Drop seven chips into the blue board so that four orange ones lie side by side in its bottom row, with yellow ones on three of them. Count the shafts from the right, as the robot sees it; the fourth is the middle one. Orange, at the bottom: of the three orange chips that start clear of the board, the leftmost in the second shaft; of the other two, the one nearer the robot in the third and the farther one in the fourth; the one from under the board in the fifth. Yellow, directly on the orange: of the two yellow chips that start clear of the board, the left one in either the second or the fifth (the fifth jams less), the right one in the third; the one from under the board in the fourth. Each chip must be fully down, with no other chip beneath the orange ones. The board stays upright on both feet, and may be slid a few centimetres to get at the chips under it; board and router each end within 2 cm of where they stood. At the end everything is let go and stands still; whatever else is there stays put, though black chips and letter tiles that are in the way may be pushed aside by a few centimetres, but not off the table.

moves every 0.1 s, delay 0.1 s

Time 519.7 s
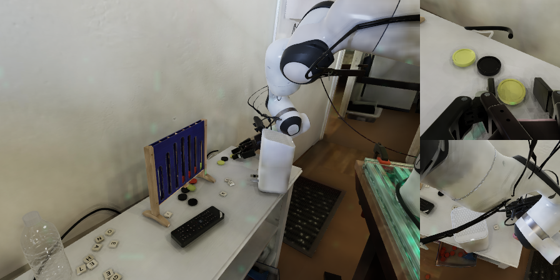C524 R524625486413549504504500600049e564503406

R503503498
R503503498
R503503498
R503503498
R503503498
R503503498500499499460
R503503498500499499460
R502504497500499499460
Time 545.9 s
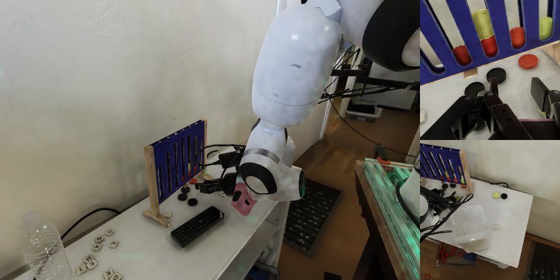C524 R492618418426540555566524571043e552486332

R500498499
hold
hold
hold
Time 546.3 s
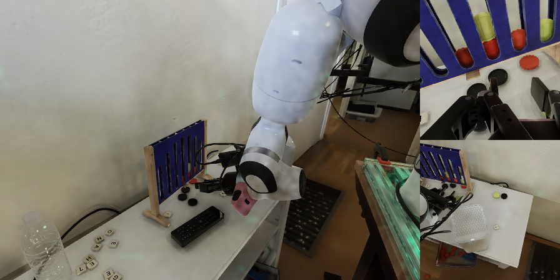C524 R491618417426540555566525571043e552485332

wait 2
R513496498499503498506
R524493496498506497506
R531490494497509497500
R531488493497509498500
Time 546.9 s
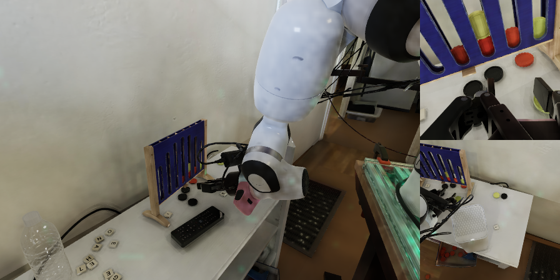C524 R496617417429542556568524569049e553483332

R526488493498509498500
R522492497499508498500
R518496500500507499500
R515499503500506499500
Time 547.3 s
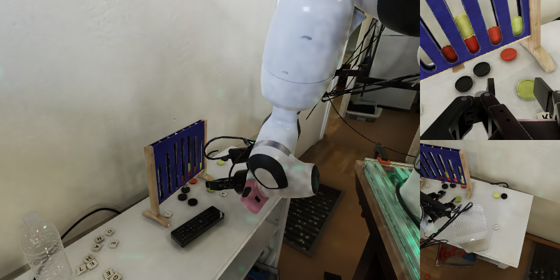C524 R503615416433545559573525563049e554478333

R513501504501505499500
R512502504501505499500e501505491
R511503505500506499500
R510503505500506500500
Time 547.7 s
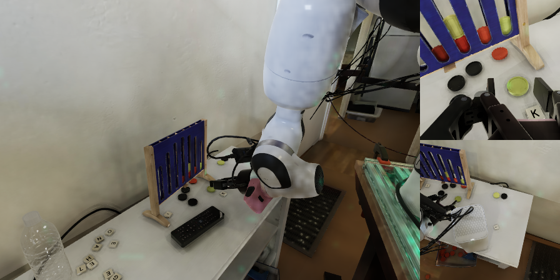C524 R506616417435545561575525561049e554478333

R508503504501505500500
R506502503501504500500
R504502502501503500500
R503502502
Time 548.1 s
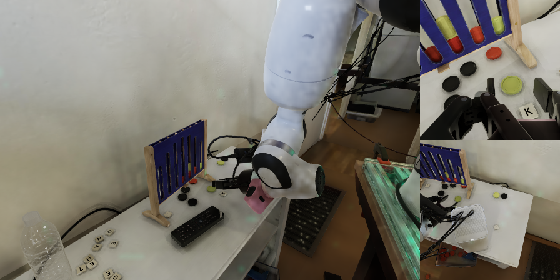C524 R507616417436545562576525559049e554478332

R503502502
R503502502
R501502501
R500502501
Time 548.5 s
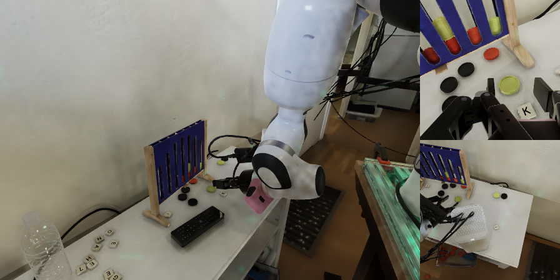C524 R508616417438545564578525558049e555478332

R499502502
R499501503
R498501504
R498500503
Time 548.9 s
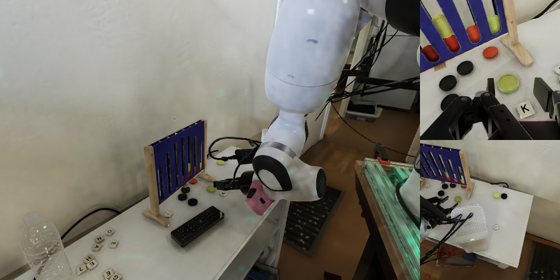C524 R509616418438545564578524558049e555479331

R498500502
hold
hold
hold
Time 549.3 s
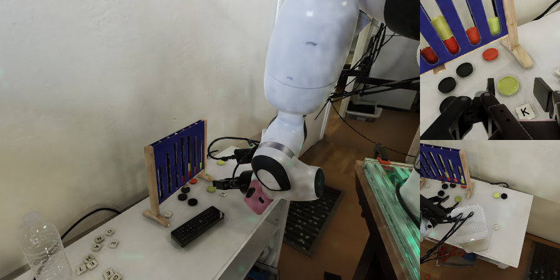C524 R508617418438545564578524558049e554480330

hold
R496506503501500496500
R492512506503500492500
R488516509506500489500
R486517511507500489500
R489516510506499491500
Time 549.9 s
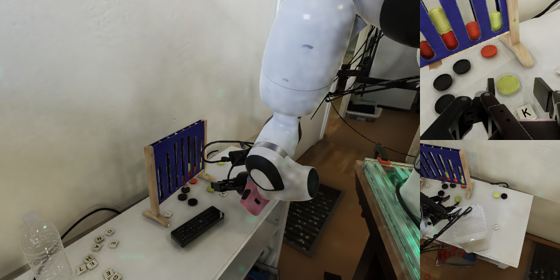C524 R506619419442547566580516558049e554482330

R491515510505499492500
R493513510504500492500
R494511510504500493500
R494510510504500493500
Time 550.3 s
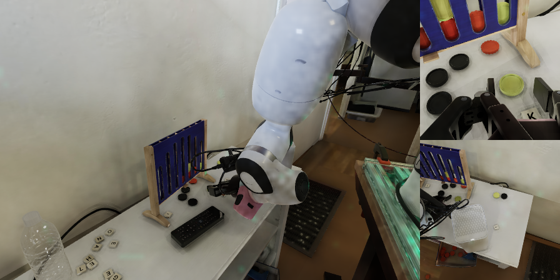C524 R503623421445548568580508560049e553486330

R495509510504500493500
R497507508503501495500
R497507508502501496500
R497507508502501496500
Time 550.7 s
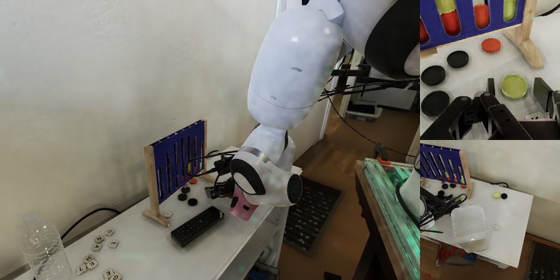C524 R501625422447549569580503560049e552489330

R498505507502500496500
R499504507502500497500
R501502506
R501502506
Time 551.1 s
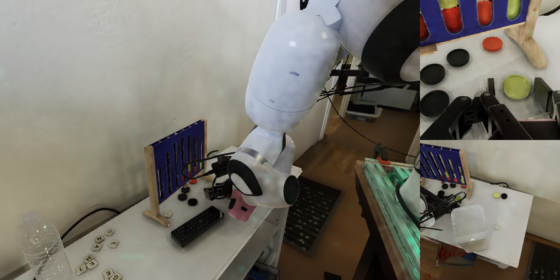C524 R501626422447549569580501560049e552490330

R501501505
R501501505
R501501504
R501501503
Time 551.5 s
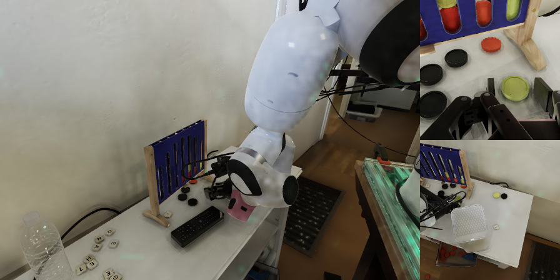C524 R501626424448549570580499560049e552490331

hold
R500501498
R500501497
R500501497
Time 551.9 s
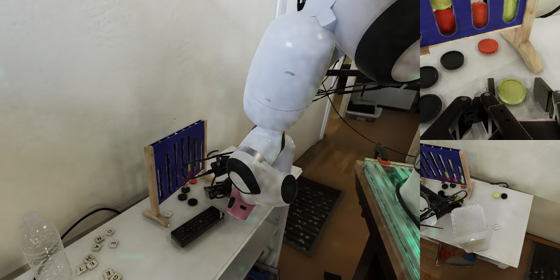C524 R501626424448549570580499560049e551490332

R500500498
R500500498
R500500498
R500500498
R500500498
R500501498499500500460
R500501498499500500460
R500501498499500500460
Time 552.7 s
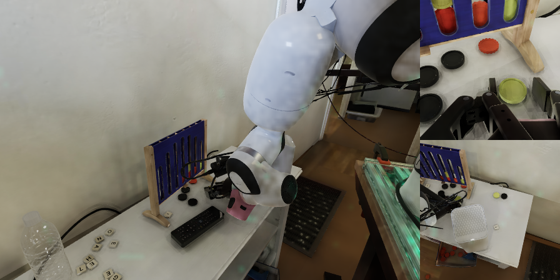C524 R501626424448549570580499560037e551490332

R501502498499500500464
R501502498499500500469
R501502498499500500469
R501502498499500500469
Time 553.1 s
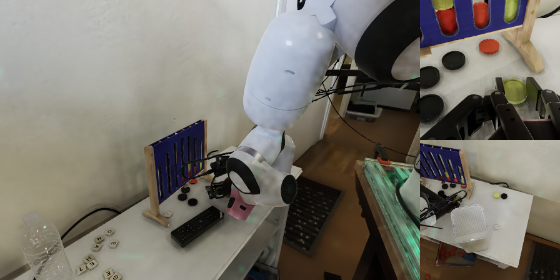C524 R501625424449549570581500559031e551489332

R501502498
R501502498
R501502498
R501502498
R501502498
R501502498
R501502498
R501502498
R503498496499503499490
R505494494499506499490
R508486491498514499490
R510479489498520498490
R509471488499524498490
R507464490499525498490
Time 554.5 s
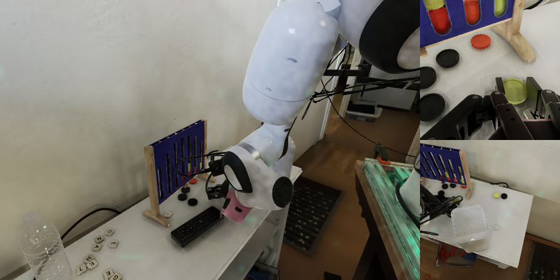C524 R504624420463553577590500543031e552485332

R509459493499526499490
R512457495499527499490
R516457496498527498490
R518458495497527498490
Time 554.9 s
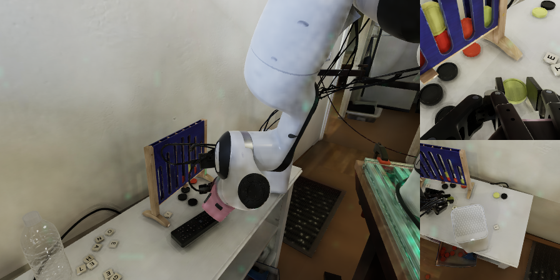C524 R504616415485556582599501517031e555477333

R520460495497528498490
R522461496496529498490
R522461496496529498490
R521462495495529499490
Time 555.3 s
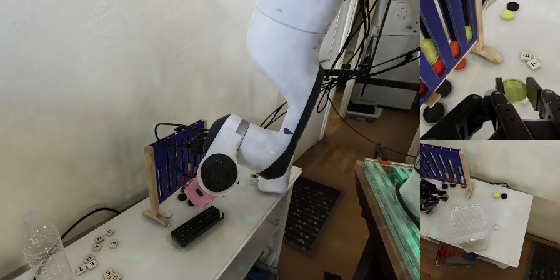C524 R508606411511561578599501486031e559465339

R518464494495528499490
R517465493495528500490
R516467493495528500490
R515468492495529501490
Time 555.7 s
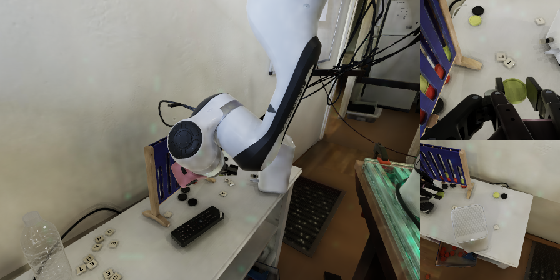C524 R510597408528566569592501462031e561458345

R514469492495529501490
R514470491494528502490
R513470491494528503490
R513470490494528503490
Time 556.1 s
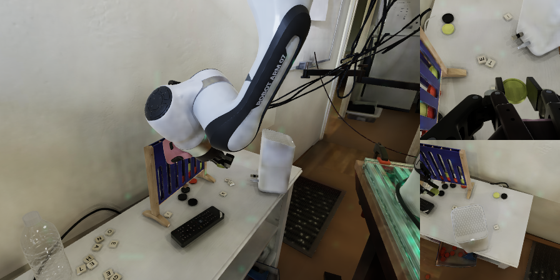C524 R512588405544573552576500435031e565453351

R512470489494528504490
R510470488494528505490
R509471488494528506490
R509471488495528507490
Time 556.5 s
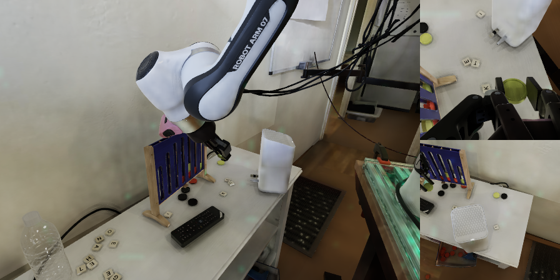C524 R512580402549580535560499420031e568449355

R507471488496529508490
R506471488496529509490
R503472488496528510490
R502472489497528511490
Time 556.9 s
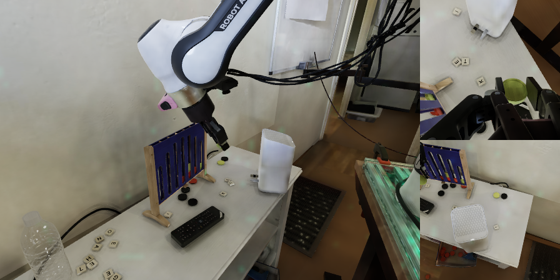C524 R509570400545588516534499406031e574443359

R500474491497528511490
R498476492497527512490
R495481495498526513490
R491485498499526515490
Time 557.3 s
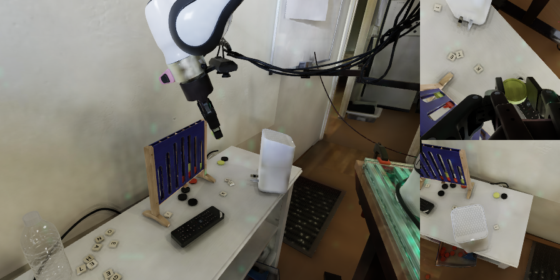C524 R505562399535593504514499401031e580439361

R489491502500526516490
R487495504501525517490
R486499506502524517490
R486503506502523517490
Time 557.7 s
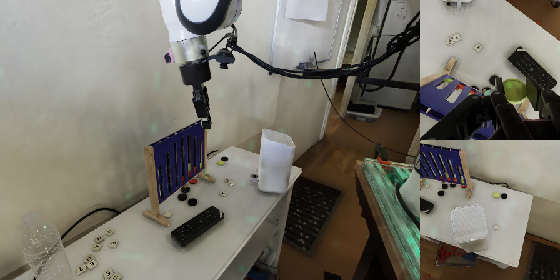C524 R496557401516599498492499400031e585436363

R486506507503522518490
R486508508504522519490
R487510510505521519490
R488512510506520519490
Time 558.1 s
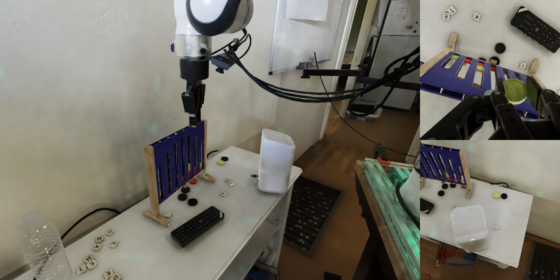C524 R486557406491600503471500404031e587434363

R496511505504514513490
R498512504504512512490
R497511503504511511490
R497511503504511511490
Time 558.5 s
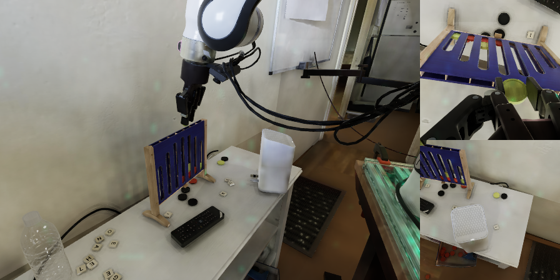C524 R481558408477597509463500407031e588434363

R501511501503509507490
R502512502503509508490
R502512503504508508490
R502514504505508509490
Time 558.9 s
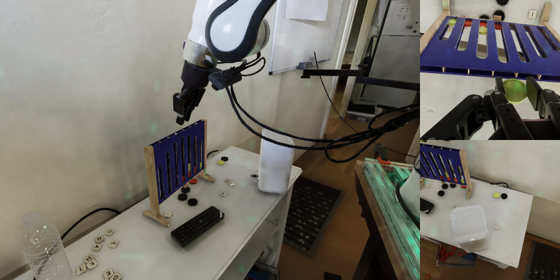C524 R478558409467593514457499410031e588434362

R502515504505508508490
R502517505505508507490
R501517505505507507490
R502516505504506504490
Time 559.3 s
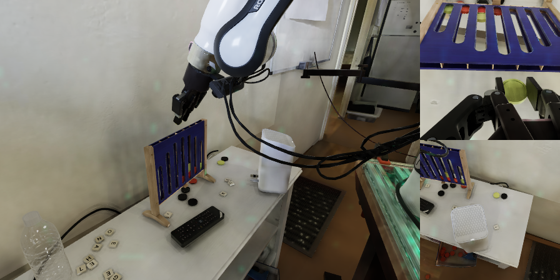C524 R476558410458588520453498412031e586434361

R505515504503504501490
R506513503502504499490
R507511503501503499490
R507511503501503498490
